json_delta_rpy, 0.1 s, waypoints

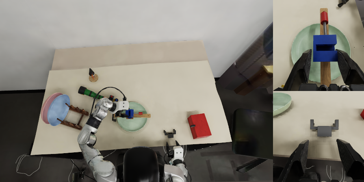R 155 -199 32, 91 7 -40, 8 -100 0, 49. L 321 53 114, -5 -68 -73, -100 5 2, 41. Camera 29 24 1023, 43 -3 -90, -3 -100 1

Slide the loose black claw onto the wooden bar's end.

{"right": {"position": {"x": -1.4, "y": 2.1, "z": 0.8}, "rotation": {"roll": 0.2, "pitch": 0.0, "yaw": -0.8}, "grip": 0.59}, "left": {"position": {"x": 6.2, "y": 3.8, "z": 1.7}, "rotation": {"roll": 0.9, "pitch": -2.2, "yaw": 1.2}, "grip": 0.00}}
